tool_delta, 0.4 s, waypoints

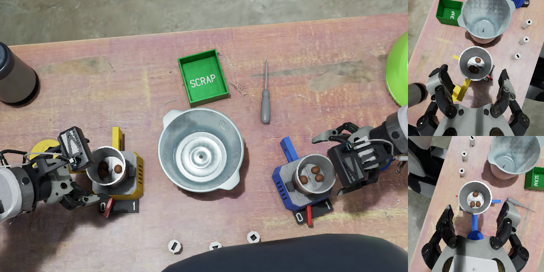R 231 913 142, -66 70 -26, -37 -1 93, 103. L -206 914 137, 64 70 32, 45 0 -89, 102. Camera 1082, 0 98 22, 100 0 0

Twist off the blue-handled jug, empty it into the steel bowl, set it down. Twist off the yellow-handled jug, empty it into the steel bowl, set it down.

R499496529501500500501 L499499527500500500501
